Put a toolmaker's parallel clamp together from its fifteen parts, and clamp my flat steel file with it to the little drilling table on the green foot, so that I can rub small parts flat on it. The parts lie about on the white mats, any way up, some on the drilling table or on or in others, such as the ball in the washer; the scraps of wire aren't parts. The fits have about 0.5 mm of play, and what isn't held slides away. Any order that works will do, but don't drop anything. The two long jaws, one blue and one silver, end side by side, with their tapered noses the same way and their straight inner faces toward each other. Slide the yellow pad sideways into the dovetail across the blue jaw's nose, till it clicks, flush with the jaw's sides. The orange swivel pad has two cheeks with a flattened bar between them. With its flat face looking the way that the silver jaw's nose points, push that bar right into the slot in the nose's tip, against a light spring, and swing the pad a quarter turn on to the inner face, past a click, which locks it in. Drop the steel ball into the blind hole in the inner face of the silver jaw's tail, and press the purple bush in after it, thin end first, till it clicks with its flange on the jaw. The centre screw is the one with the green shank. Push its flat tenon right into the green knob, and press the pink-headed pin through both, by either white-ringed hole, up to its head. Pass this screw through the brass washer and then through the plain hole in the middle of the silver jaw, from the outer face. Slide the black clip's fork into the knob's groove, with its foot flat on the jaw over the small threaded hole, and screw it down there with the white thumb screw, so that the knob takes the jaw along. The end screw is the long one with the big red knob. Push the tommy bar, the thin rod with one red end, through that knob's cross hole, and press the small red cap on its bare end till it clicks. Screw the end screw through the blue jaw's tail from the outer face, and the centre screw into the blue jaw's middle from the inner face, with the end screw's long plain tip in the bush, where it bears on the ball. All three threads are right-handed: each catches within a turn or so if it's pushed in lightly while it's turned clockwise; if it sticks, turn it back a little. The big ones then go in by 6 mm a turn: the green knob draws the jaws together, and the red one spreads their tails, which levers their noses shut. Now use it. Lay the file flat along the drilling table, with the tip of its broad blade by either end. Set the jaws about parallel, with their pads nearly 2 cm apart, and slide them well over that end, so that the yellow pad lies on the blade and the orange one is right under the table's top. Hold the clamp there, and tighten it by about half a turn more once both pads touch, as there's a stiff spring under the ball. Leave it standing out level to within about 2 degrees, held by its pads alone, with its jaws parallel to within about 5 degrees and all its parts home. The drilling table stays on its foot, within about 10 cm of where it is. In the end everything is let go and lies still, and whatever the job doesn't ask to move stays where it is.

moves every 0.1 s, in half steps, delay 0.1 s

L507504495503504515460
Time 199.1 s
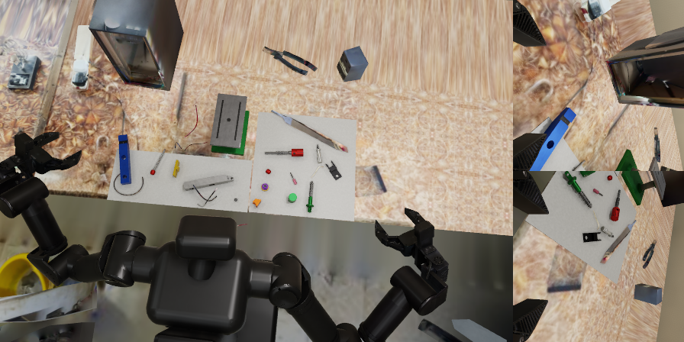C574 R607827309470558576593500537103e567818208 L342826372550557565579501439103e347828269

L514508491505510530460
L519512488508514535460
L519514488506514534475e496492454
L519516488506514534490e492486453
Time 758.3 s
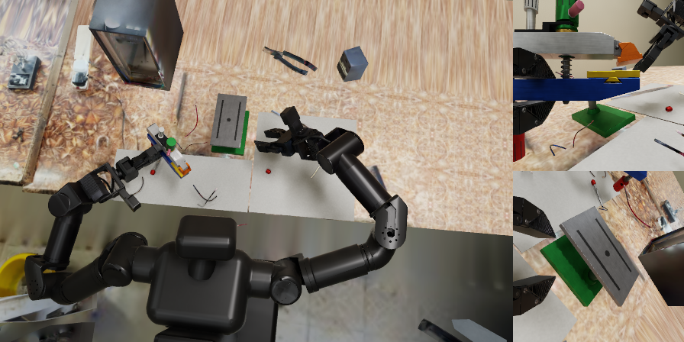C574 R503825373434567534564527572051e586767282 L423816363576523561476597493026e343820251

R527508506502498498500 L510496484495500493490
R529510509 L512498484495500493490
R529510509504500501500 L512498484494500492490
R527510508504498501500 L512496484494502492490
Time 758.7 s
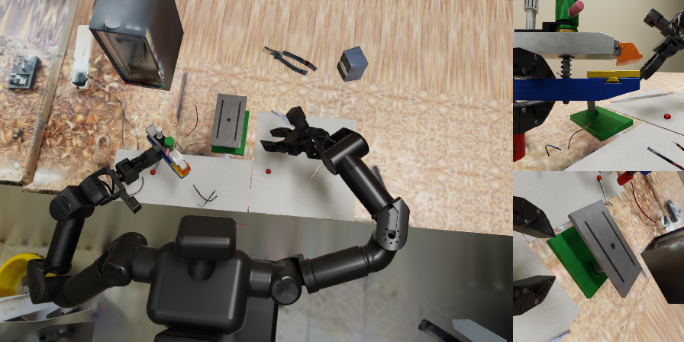C574 R508827375434567534562524574051e587768280 L423816362575521562481598489026e345821248

R527510506504498499500 L512496482494502492490
R529510509 L510496484494500492490
R529510507502498498500 L512498484494500492490
R527510506504498499500 L512496484494500492490
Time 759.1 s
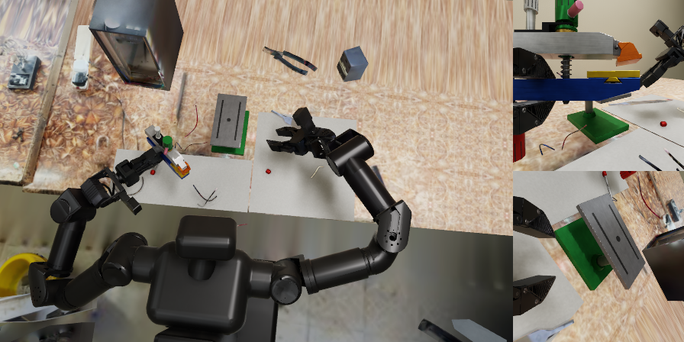C574 R514829376434567534561522576051e588770278 L423815360575520563487598484026e346822246

R527508508 L514496483493502494490
R529510507502498500500 L514496483493502494490
R529510509504498499500 L512496484494500492490
R529512509 L512496484494500492490
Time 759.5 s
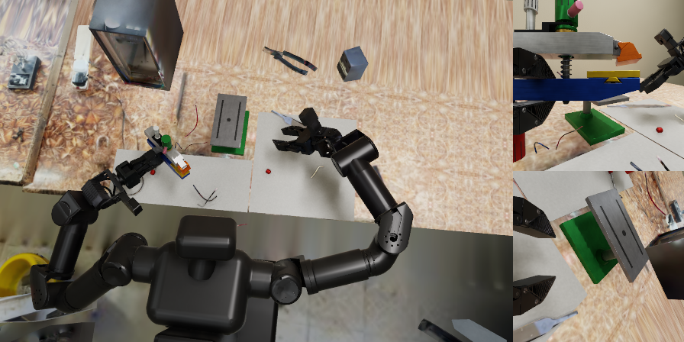C574 R519831377434566535560519578051e589771277 L423814359575520563492597479026e347822244

R527512506502498500500 L514496483495502493490
R529510507504498499500 L514496483495502493490
R529510509 L514496483494502492490
R527510506502498500500 L514496483493502494490
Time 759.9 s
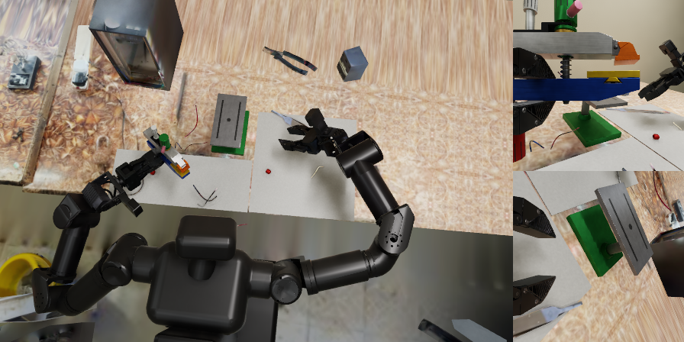C574 R525834379434566535559517579051e589772277 L424814358574519564497597475026e348822241

R527510506504496499500 L514496483495502495490
R529512509 L514496483495500495490e513508489
R529510509502500498500 L514496483494500492490
R529510507504498499500 L516492483494502492490
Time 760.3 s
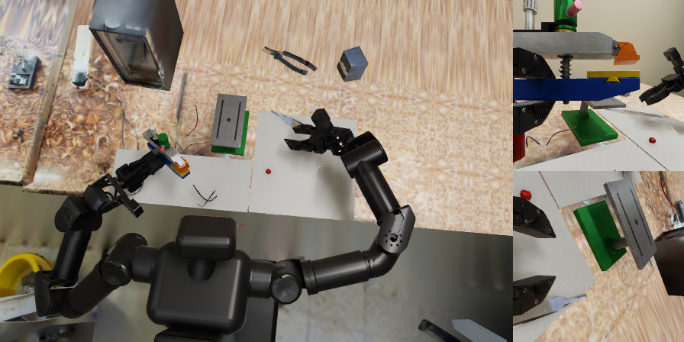C574 R530836380433566535557514581051e589773276 L424814357573519565501595470026e350823239

R527510506 L516496483494502492490
R531514507502498498500 L516496483494502492490
R529512507 L516496483494502492490
R525510508504498499500 L519496482495502495490
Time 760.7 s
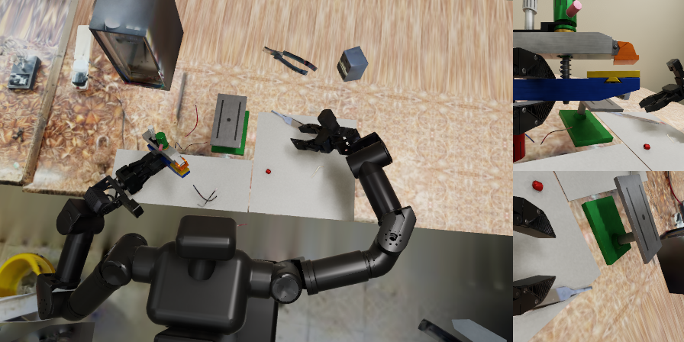C574 R536838381433566536556512582051e589775276 L424813356573519566507593465026e351824237

R525510508 L517494481495502495490
R527512506502498500500 L516494483493504494490
R527512508504498499500 L516494485493502494490
R527512508 L516494483495502495490
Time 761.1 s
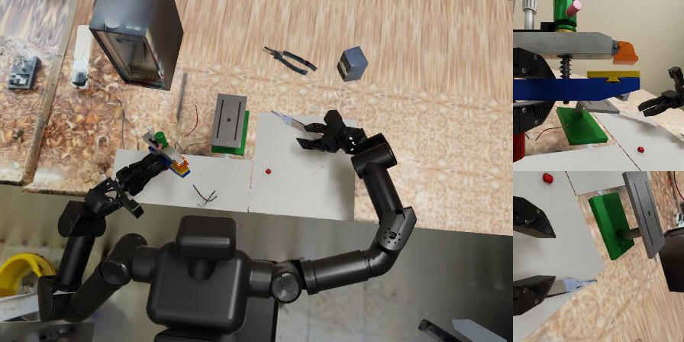C574 R541840383433565536554509584051e589776277 L425813355572520566512591460026e352824235

R525512506502498498500 L519494482495502493490
R527510508502496498500 L516494483495502493490
R527512508504496499500 L516494483493502494490
R527512508 L519494482493502494490
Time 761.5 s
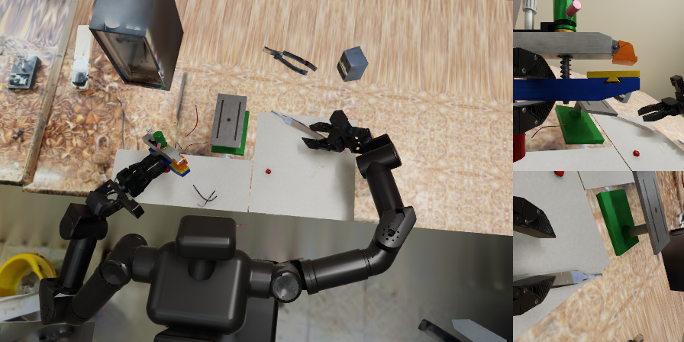C574 R546842384433565536552507585051e589777278 L425812354572520567517588456026e354824233

R525514506502498498500 L518492484495502495490
R525510508 L518494484495504495490
R527512508502498498500 L518494484495504495490
R527512508504498499500 L516494485495502495490
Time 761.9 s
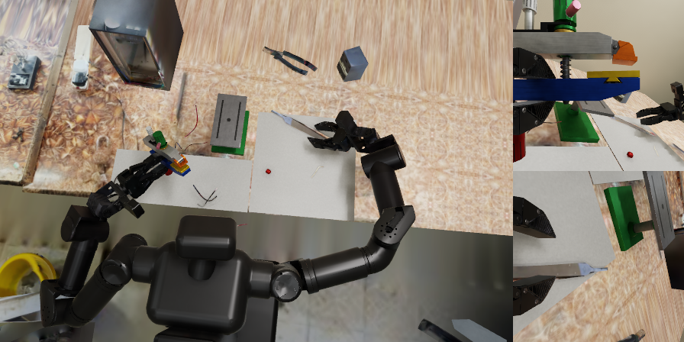C574 R552844386433564537551504586051e588778279 L426812352571521567521585452026e354823232

R527512506504498499500 L516492483495502495490
R527512506502498498500 L518492484495502495490
R527512508502498498500 L518492484495502495490
R525512508504496499500 L518492484495502495490
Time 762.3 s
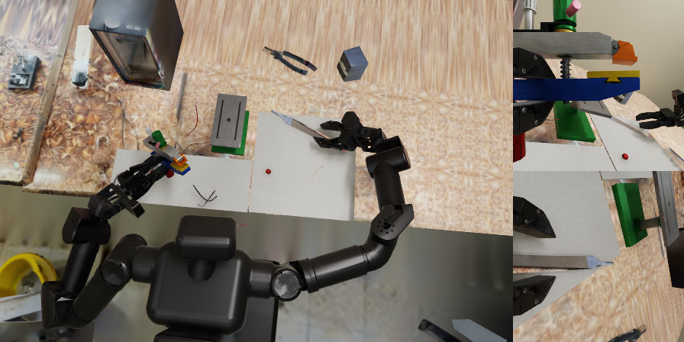C574 R557846387433564537550502587051e588780281 L427812351571522567525581448026e355823230

R516508504 L521490478484500488490
R506504501 L527488473476498480490
L529486472474496480490
R498498502 L531486472473496482490
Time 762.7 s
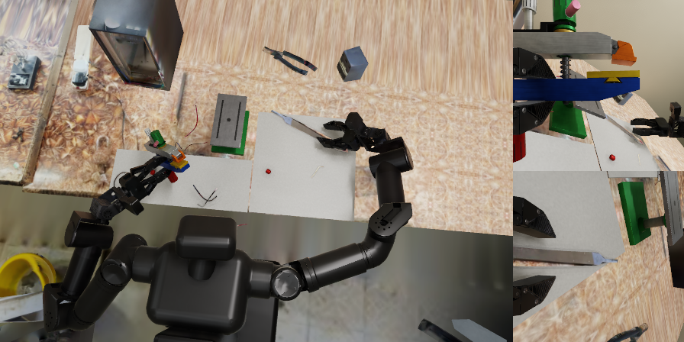C574 R560848387432564537549500587051e587781283 L428812349570525567536569437026e355821229

L531484474475498484490
L531494470470500487490
L532510468465502490490e424302528
L534512469466504488490
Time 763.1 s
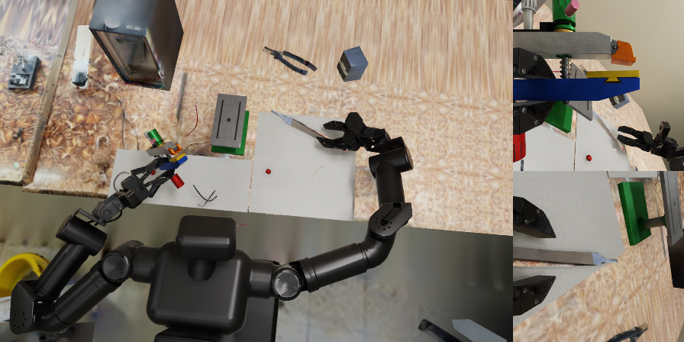C574 R560847388432564537548500587051e587781283 L431808346569528567550548428026e343798230

L533506473466502486490
L530496478469500485490e482450533
L529494480469502485490
L530488484471502483490
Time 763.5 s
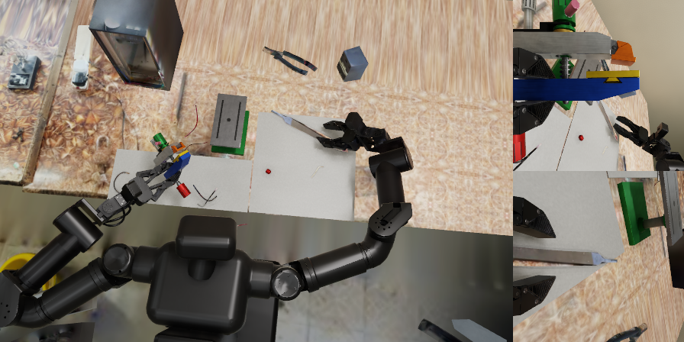C574 R560847388432564537548500588051e587781283 L436811342571538559556521420026e337780236

L527484492473500484490
L525486491471500483490
L526484494472502481490
L526486496470502481490
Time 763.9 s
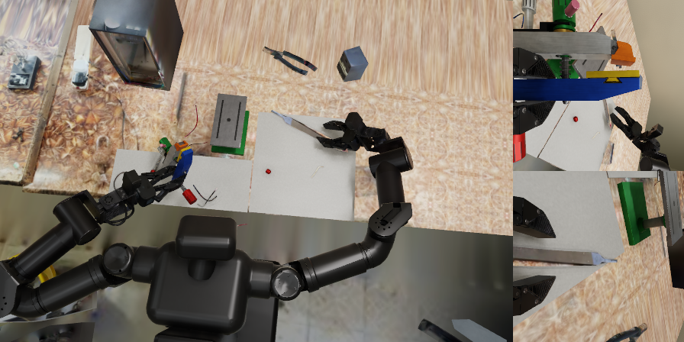C574 R560847388432564537548500588051e587781283 L440811338574544550558495419026e334778244

L525488498469502483490
L525488498469502483490
L527486498470502481490
L527488500468502480490
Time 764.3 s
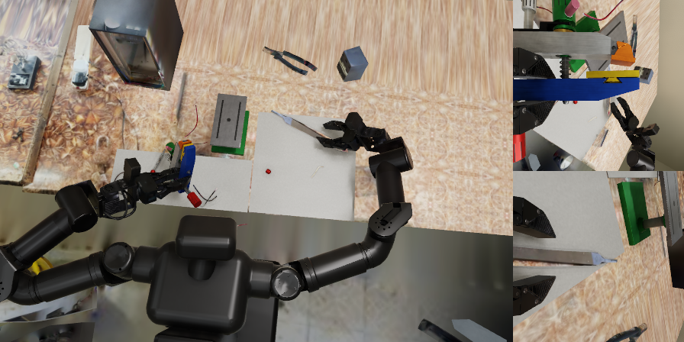C574 R560847388432564537548500588051e587781283 L444811336579547539556469423026e332776254

L527490500468502478490e494512554
L526490502468502478490e495514550
L528488502468502478490
L528488504468502478490
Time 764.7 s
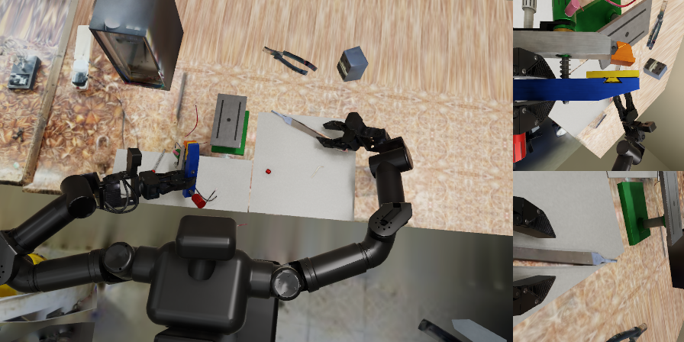C574 R560847388432564537548500588051e587781283 L449811335585546526550445433026e331778264

L529496500466504478490
L529496500466504478490
L529496500466504478490
L528496502466506478490
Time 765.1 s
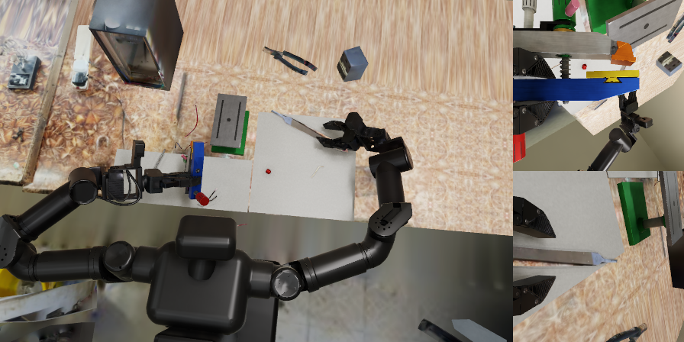C574 R560847388432564537548500588051e587781283 L453811334591540514541425448026e331779273

L530496503467506476490
L530496503467504476490
L531498501465504475490
L531498501465506473490
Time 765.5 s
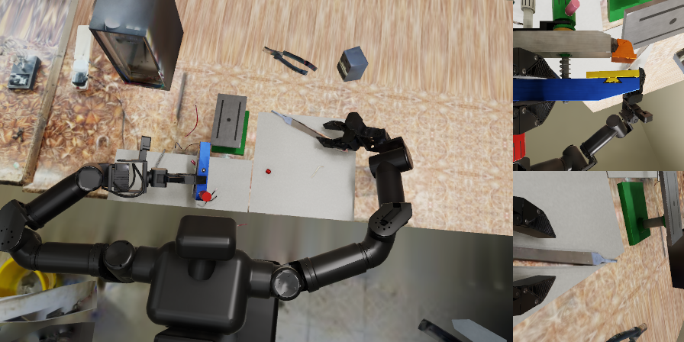C574 R560847388432564537548500588051e587781283 L458812333596530502528410466026e332782282

L532500503467506474490
L532502503467506474490
L520498503479502483490
L518500502479502483490
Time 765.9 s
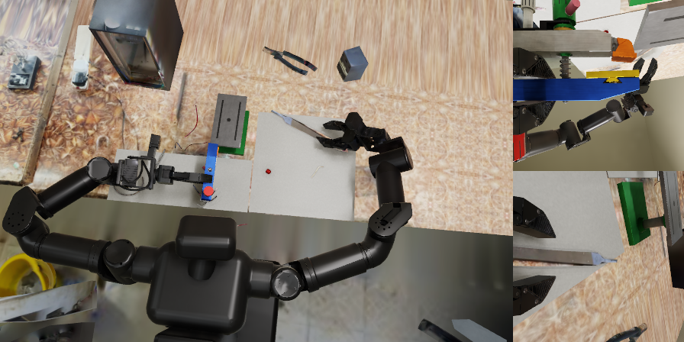C574 R560847388432564537548500588051e587781283 L463813333599515493514402485026e335786291

L521496505474504478490
L519500504480502481490
L514504503490500490490
L509506504495498493490
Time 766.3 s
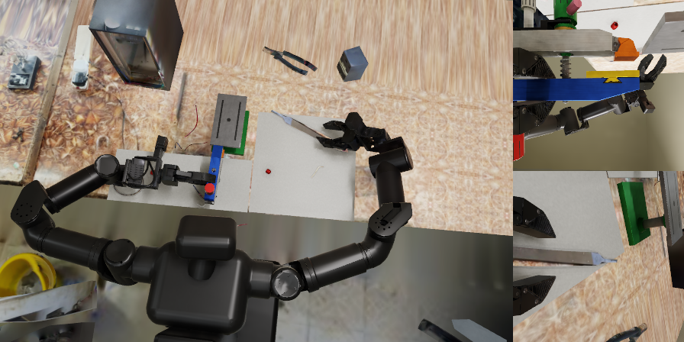C574 R560847388432564537548500588051e587781283 L466814333599505489505400497026e337789296

L511506507497498493490
L509504504497498493490
L509504504497498495490
L509502504497498495490
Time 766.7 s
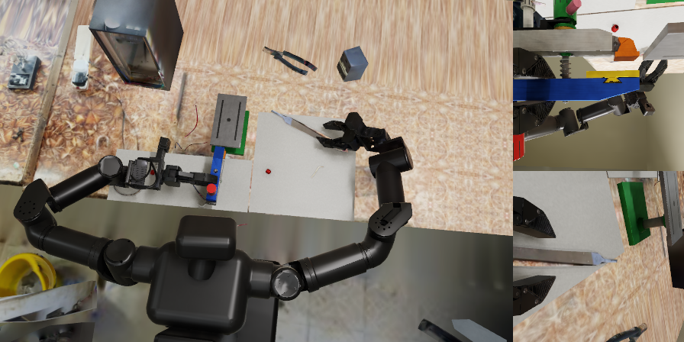C574 R560847388432564537548500588051e587781283 L467817333599504489504400498026e338791297

L509502504497498493490
L507502504497500493490
L507500504
L507498504
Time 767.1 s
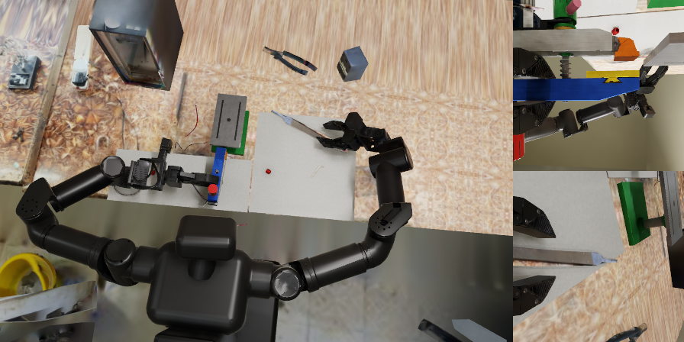C574 R560847388432564537548500588051e587781283 L468819333599504489504400499026e338792298

L508498502499498494490
L507498504499498494490
L508498502497498495490
L508498502497498495490
